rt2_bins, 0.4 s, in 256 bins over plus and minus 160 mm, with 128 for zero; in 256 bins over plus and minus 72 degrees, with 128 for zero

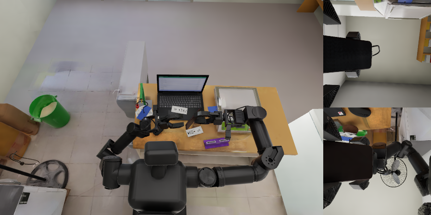R 342 -199 298, 6 98 -17, 2 17 98, 76. L 330 -148 291, 9 -98 16, 1 16 99, 103. Camera -115 -23 1255, 48 2 -88, 4 -100 0

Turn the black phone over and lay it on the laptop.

0 128 128 128 128 128 128 95 128 115 129 128 128 128 0
